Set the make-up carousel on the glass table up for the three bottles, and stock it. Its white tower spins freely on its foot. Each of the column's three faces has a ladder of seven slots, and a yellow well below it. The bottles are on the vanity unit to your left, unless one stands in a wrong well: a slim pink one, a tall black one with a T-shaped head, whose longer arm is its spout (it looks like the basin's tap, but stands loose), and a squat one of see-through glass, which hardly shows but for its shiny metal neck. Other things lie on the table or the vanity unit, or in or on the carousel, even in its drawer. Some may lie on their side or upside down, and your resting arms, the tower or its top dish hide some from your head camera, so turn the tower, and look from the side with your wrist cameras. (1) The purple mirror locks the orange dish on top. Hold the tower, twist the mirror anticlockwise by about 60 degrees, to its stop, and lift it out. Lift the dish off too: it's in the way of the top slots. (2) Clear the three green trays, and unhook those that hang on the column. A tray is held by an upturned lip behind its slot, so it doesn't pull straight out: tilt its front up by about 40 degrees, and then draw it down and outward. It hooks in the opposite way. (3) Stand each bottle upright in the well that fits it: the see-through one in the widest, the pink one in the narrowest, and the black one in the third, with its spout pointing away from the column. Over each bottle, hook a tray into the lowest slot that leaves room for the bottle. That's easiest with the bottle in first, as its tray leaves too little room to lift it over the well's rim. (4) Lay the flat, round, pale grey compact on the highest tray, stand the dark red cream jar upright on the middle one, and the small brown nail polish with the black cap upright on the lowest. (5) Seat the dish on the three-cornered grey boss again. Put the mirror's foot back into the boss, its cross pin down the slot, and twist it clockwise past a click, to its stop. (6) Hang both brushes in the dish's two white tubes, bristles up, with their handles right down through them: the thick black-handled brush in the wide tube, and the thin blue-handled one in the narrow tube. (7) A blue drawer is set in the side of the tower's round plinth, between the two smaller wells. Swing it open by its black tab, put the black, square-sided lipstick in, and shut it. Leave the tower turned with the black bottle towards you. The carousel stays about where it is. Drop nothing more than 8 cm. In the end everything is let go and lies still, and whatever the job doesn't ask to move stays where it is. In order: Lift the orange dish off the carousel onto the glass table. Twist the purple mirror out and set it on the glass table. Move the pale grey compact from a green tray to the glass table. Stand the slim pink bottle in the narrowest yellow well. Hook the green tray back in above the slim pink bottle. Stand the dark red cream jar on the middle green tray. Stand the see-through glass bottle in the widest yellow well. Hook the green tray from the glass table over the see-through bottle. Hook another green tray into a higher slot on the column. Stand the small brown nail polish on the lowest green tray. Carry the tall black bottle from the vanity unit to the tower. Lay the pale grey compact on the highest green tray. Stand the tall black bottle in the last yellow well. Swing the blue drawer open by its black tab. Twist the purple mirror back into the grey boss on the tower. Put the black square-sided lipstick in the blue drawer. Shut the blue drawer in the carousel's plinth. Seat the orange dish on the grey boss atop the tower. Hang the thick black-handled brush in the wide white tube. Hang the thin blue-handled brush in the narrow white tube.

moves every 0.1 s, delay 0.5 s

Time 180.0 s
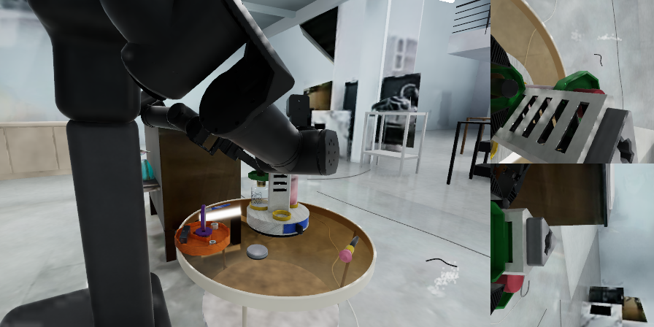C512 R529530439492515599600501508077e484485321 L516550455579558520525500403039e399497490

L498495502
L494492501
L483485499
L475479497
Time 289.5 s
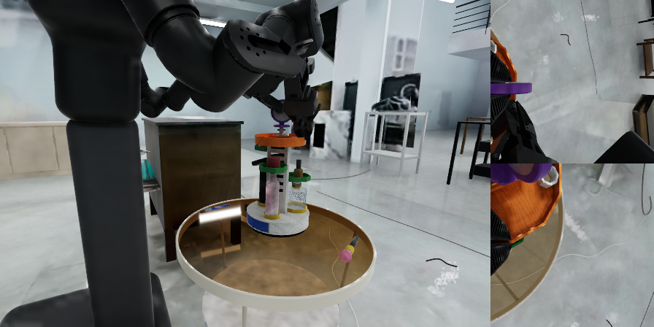C512 R546521442526578557591500459003e493489348 L529501448584553511512501401010e417496486

L500506500
L499508500
L499510500
L499509501
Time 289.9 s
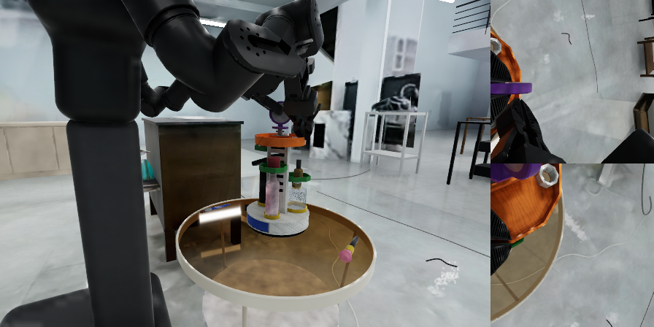C512 R546521442526578557591500459003e493489348 L529503448584553510512501401010e416495488

L499508500
L500508500
L499507501
L499505501
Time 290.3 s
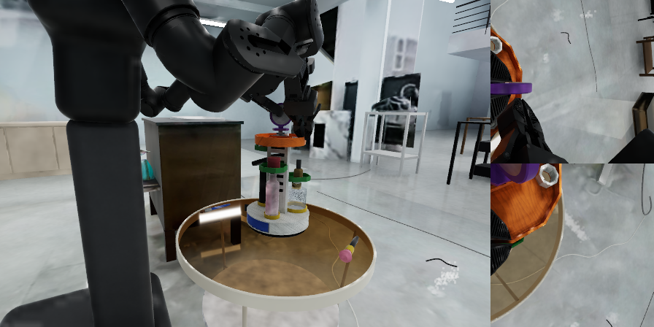C512 R546521442526578557591500459003e493489348 L529504447584553510511500401010e415495488

L499505500
L500504500
L500503501
L499503501
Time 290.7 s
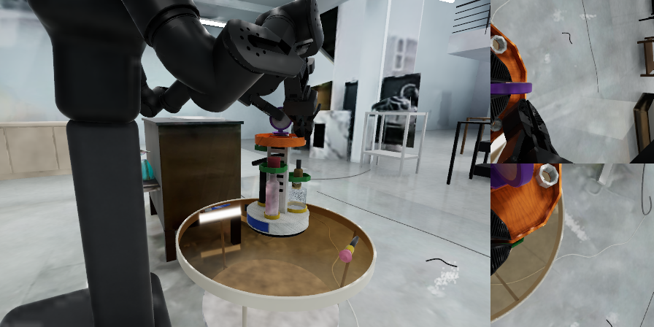C512 R546521442526578557591500459003e493489348 L529507447584553510511501401010e414496488

L500500500
hold
hold
hold
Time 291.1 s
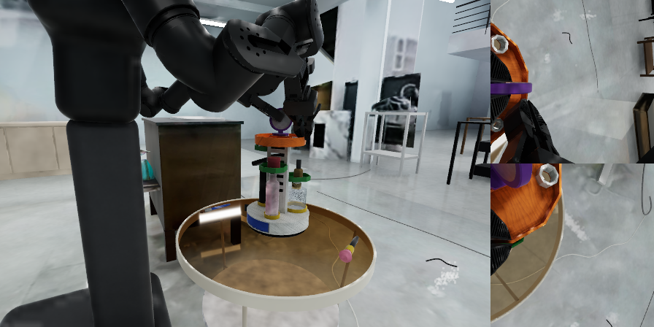C512 R546521442526578557591500459003e493489348 L529508447585553510512500401010e413496488

hold
R500500501500499500498
R500500501500498500498 L500500500
R501500503500495500498
R501500504500493500498
R501500506499491499498
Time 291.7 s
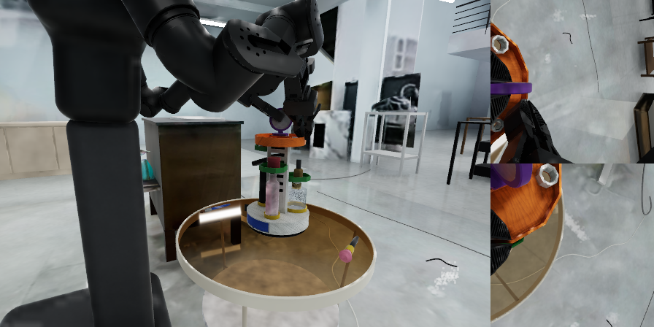C512 R546521442526578557591500459003e493489347 L529508447584553510512500401010e413496488

R502500507499489499498
R502500509500487500498e524473487
R501500509500486500498e524472489
R501500509499485499498
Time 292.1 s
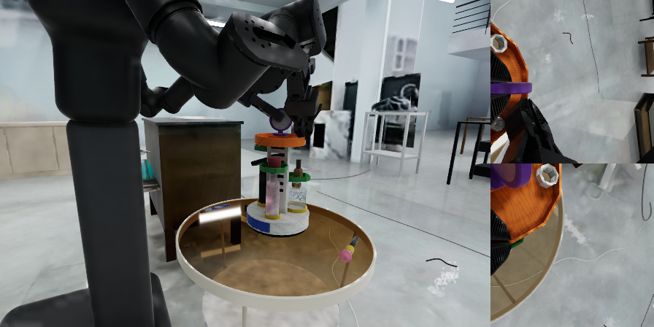C512 R547521442523578558593500462003e494488346 L529507447584553510512501401010e413496488

R500500510499485499498
R500500510499485499498
R500501510499486499498
R499501510500486500498
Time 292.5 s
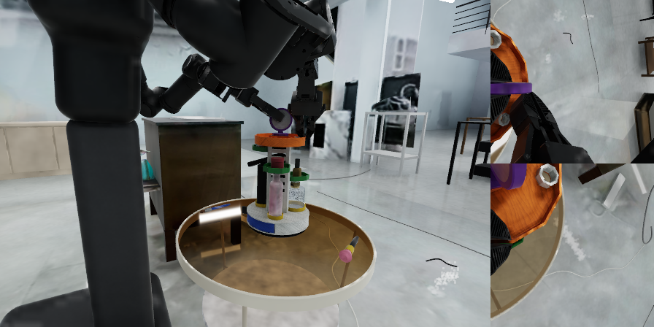C512 R547521445513578561598500479003e503479341 L529507447584553510512501401010e413496488

R498500510500485500498
R498500510500485499498
R497500510499486499498
R497501510499486500498
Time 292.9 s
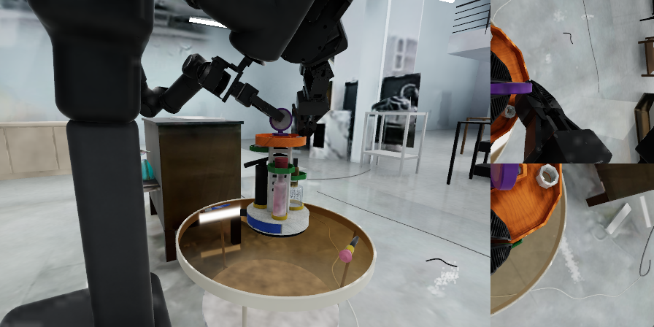C512 R547521450500578562600500500003e510470341 L529507447584553510512501401010e413496488

R496501510500485500498
R496500510500485499498
R495500509500486499498
R495501509500486500498
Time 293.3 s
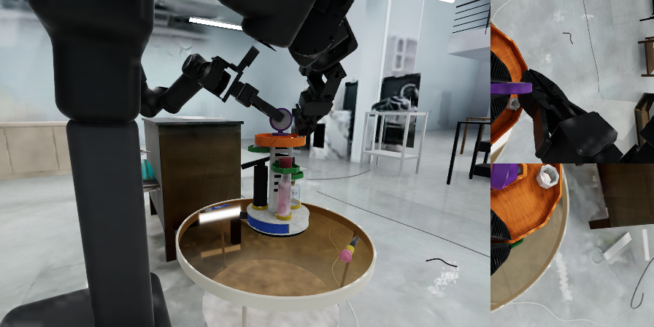C512 R546521453487578561598500521003e513466344 L529507447584553510511501401010e413496488

R495501509500486500498
R497501506499491499498
R497500505499492499498 Le500498505
R495500506500490499498 Le500498505
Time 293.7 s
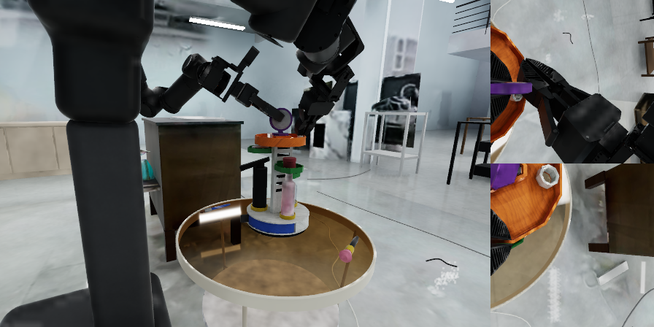C512 R545521457475578557591500541003e516463350 L529507447584553510512501401010e413496488

R496500505500492500498
R497501503500494500498
R497501503500494500498
R497501503499495499498
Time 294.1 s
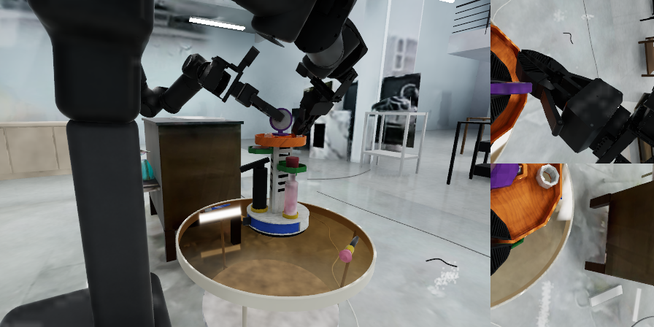C512 R543521460466578552583500555003e516461357 L529508447584553510512500401010e414496488

R497501503499495499498
R497500503500496499498
R498500502
R498500502
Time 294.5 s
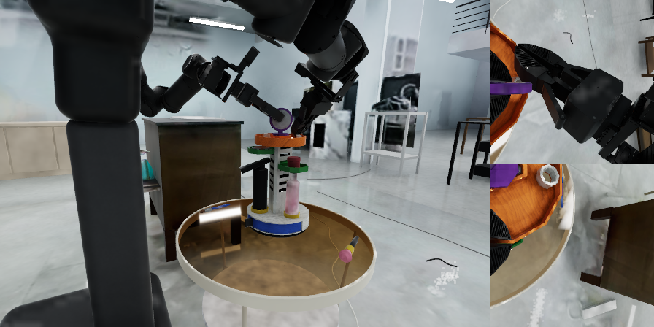C512 R542521461460578548577500564003e517460361 L529508447584553510511500401010e414495489

R498500502
R498500502
R498500502
R498500502
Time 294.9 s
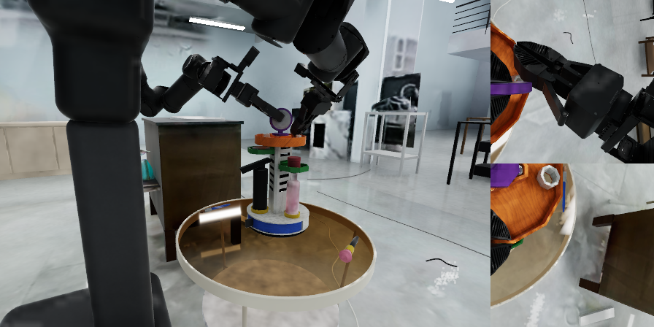C512 R542521462458578546574500567003e517460364 L529508447584553510512500401010e414495489

R498500501
R498500501
R498500501
R498500501
R498500501
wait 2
L500500500500500499526
L500500500500500499526
L500500499499500500522
L500499497499500500509
L500499497
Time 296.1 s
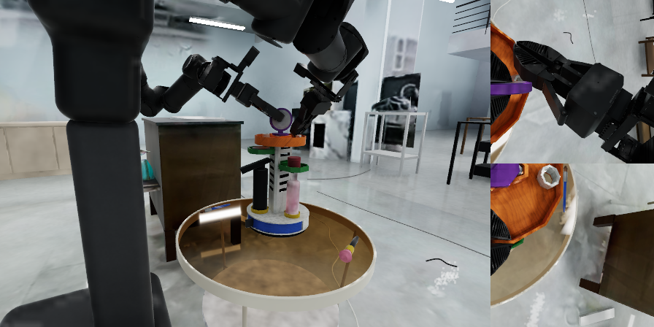C512 R541521462458579546574499568003e517460364 L529508447584553510512500401011e414495489

L500499497
L500499497
L500499497
L497497496
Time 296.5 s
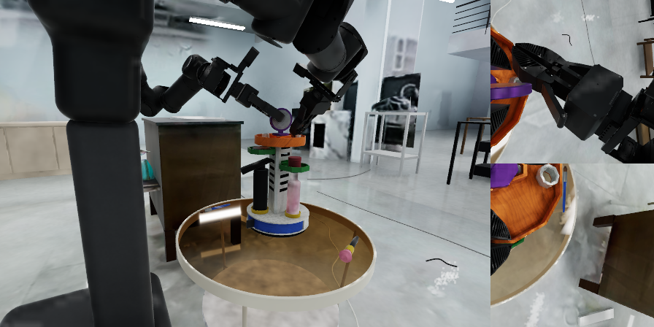C512 R541521462458579546573499568003e517460364 L529508448584553511512501401034e414495490

L493495496
L484490495
L479487496
L482488495
L485491496
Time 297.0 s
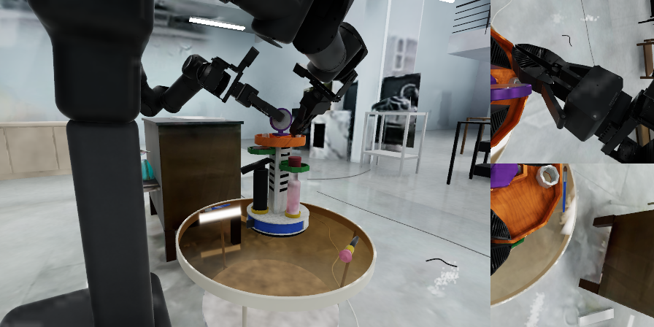C512 R541521462458579546573499568003e517460364 L529507448584552511512502401035e413495490

L487493497
L491495497
R499500501500498500498 L496498497
R498500502500496500498 L499500498
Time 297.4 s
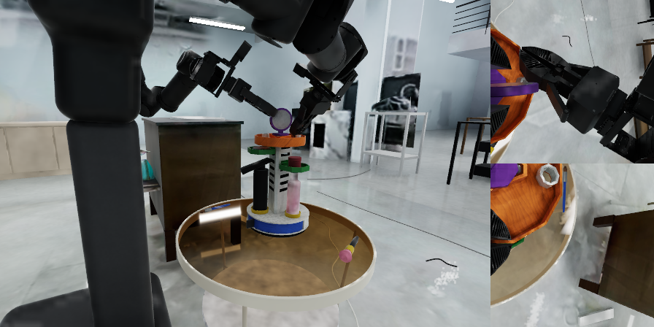C512 R541521462458579546573499568003e517460364 L523503447584552511512502401035e411495490

R496500504500491500498
R494500505499488500498 Le497504493
R496500504499491500498 Le497505492
R496500503500492500498 L500499496
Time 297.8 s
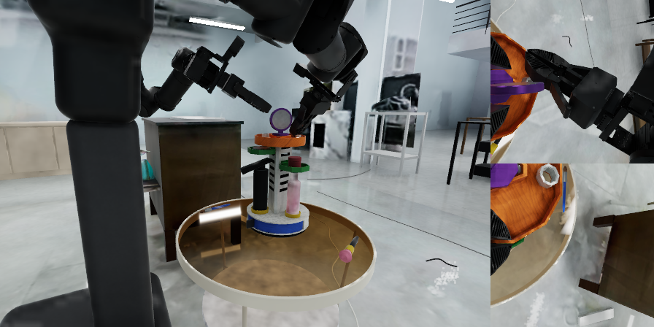C512 R541521462458578546573499568003e516460365 L518501447585552511512501401035e409496490

R495500503500490500498 L500499497
R495500503499491500498 L500499497
R497500502499493500498 L500499497
R498500502500495500498 L500500497
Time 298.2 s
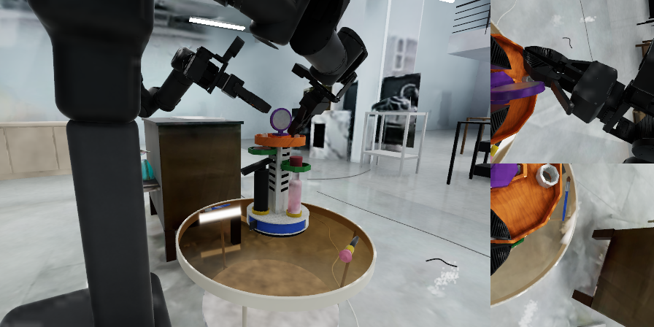C512 R539521463453578541565499576003e516459371 L518501447584552512512502401035e409496490

L500500497
L500499497
L500499497
L500499497
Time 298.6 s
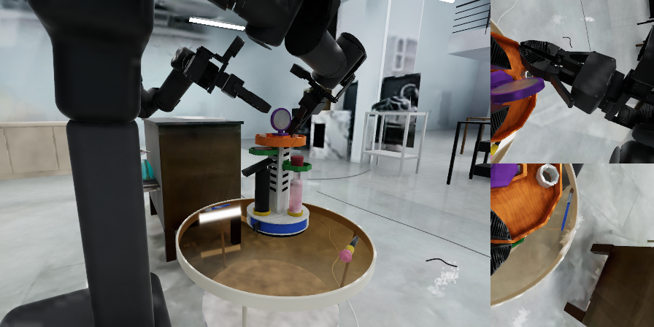C512 R537521465448578534554499584003e513457380 L518501447584552511512502401035e408497489

L500499497
L500500497
L500500498
hold
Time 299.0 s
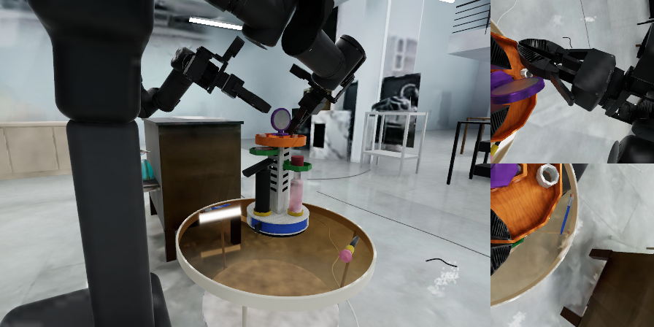C512 R537521465447578532552500586003e512456385 L518501447584552511512502401035e408497489

hold
R500500500500499499520 L499500500499504501500
R500500500500499499520 L497500501500507501500
R501495499500500500517 L494501507502512502500
R503490499500500500507 L490502507503517503500
R509477498500501499500 L490500512504517503500
R514466499501503498500 L491500510504517503500
R512472500501502498500 L496499508503511502500
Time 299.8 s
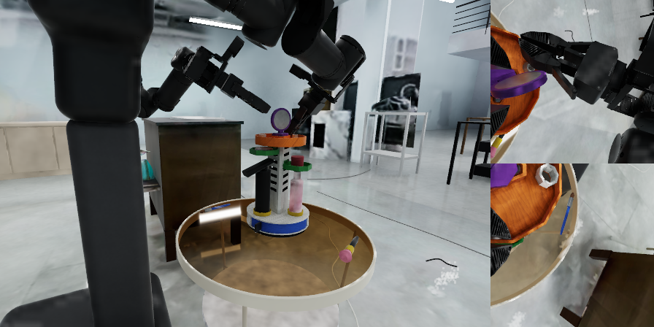C512 R536522465447578532551500586010e512456385 L518501446584554507508500400035e408496491

R519485507503506498522 L496499508502509502500
R529490514505511497522 L493501505502512502500
R532490513505512496517e501487508 L494501509503511502500
R534490508504514496507 L493503509503514502500
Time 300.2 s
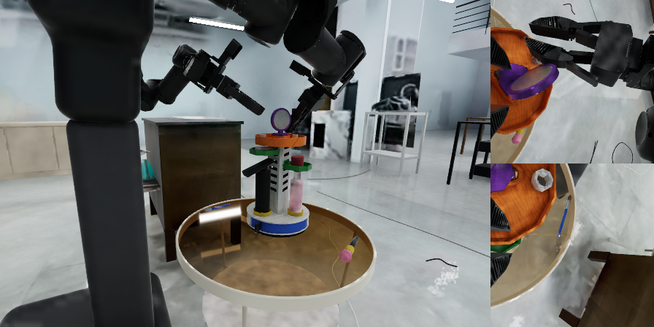C512 R537517465446578532552500586021e513455383 L513503447581558489484503401035e405488502

R540494501503516496500 L492504510504517501500
R529495497502511497500 L495503509503510501500
R522497487501511498500 L495504507503510501500
R524499477501514498500 L493507508503514501500
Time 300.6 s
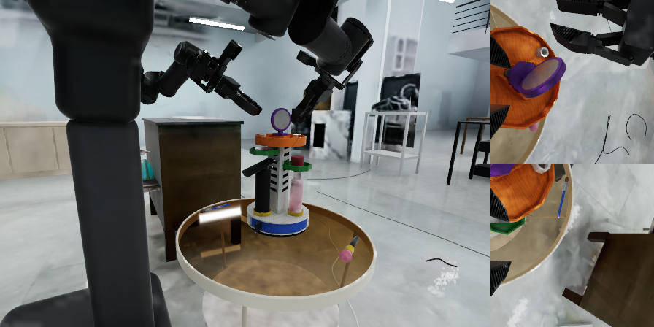C512 R544510469452577542560494580040e515452381 L511503449576561477468504406035e403481511

R519501477500511498500 L495506511504510500500
R513501478500510498500 L495507509503509500500
R513501474500511499500 L494508507503512500500
R518504464499513499500 L494510512504512500500
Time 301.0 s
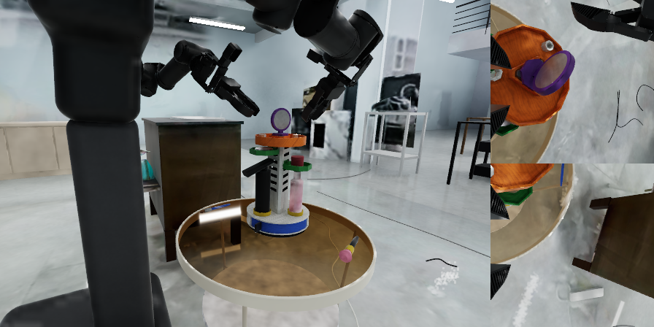C512 R555509470462577551572490569043e516450380 L508504452570563467452507412035e400474517

R515505466499513499500 L495510511504512499500
R513507467499513499500 L495512513505512498500
R513507469499512499500 L494512512504511499500
R511511470499512499500 L494513513505512498500
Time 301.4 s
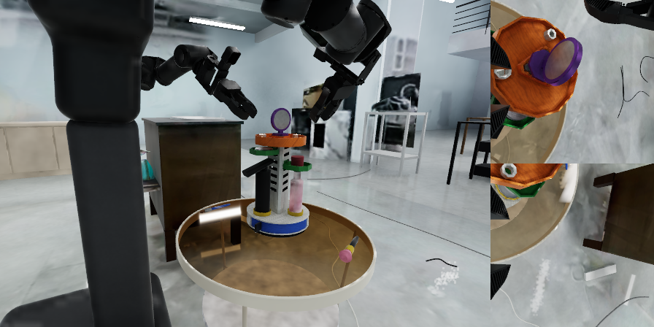C512 R562510461474578558583488554044e520452363 L505507455562565456436511424035e397466522

R510514470499513500500 L495515514505513497500
R508514473499511500500 L495515513504511498500
R507517475499511500500e491511482 L495515514504511498500
R506521475499512501500e489513482 L495515515505512497500
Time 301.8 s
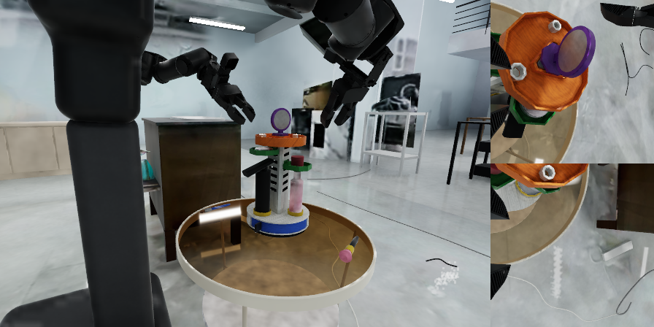C512 R568513448486579560592488537044e519453347 L503511459555567450424516438035e393461525

R504522476499511501500 L496515515505510497500
R503522478499511501500 L495514514505510498500
R501525479499511501500 L494515514505512498500
R500528478498511501500 L495515513505511497500
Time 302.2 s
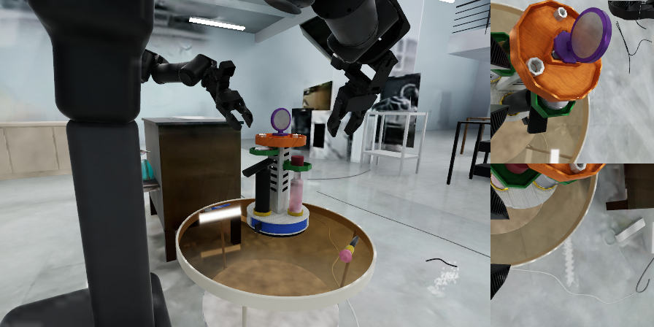C512 R571519437496580560597489522044e517456338 L501516463548568445414523453035e391459525

R499528479498511502500 L495517511505511497500
R499528480499511502500 L493518509506511497500
R500529479499511501500 L492518509506510498500
R500530478499512501500 L491518507507510498500
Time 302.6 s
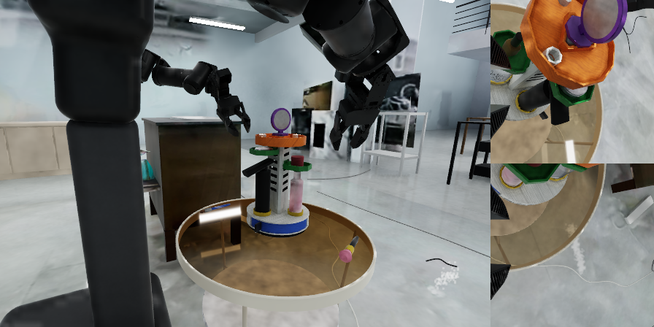C512 R572529428504580559599491506044e513460332 L498522469542570442409529470035e391459526

R499530479499512502500 L490519506508510497500
R499530479499511502500 L489520504507510498500
R501530478498511502500 L488521503507510498500
R500531479499511502500 L487522502508510498500
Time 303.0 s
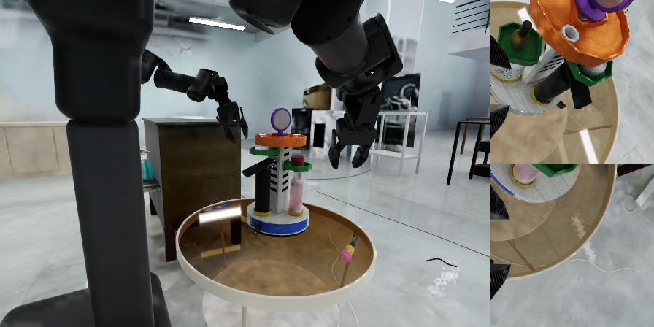C512 R571541421511582557599494491044e509465328 L496528473536573442407535487035e393460525

R500530480499511501500e486516499 L487522501509509498500
R499531479499512501500e486517500 L486523499509509497500
R499530480499512502500 L484524497509509497500
R500530479499511502500 L482525496509508498500e494507496
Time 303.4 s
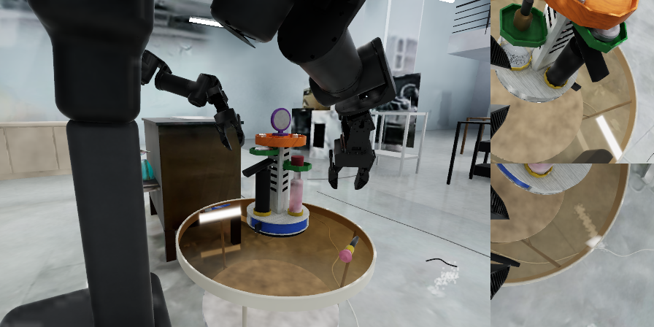C512 R570554413517583553597496475044e505469326 L491536475530578445408539505035e394461525

R501530480499511502500 L481526495510508498500e493508496
R499531479498512502500 L481526494510508498500
R500530479498512501500 L482525493509508498500
R501517488499507500500 L480528493510508498500
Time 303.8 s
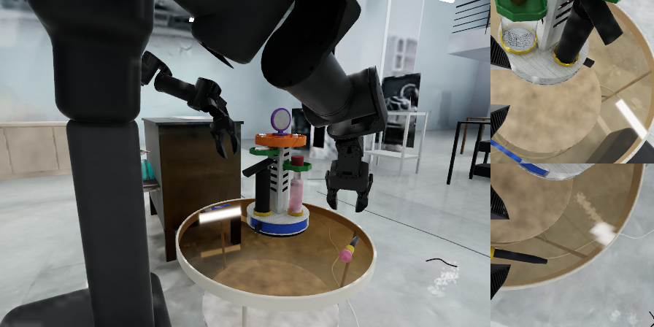C512 R568567406523584549592498460044e500475326 L486545476527584453411541522035e394462524

R502505494 L478530493511509498500
R505497499 L480525492509508498500
R505497499 L481525493509507498500
R505497499 L481526494510507498500
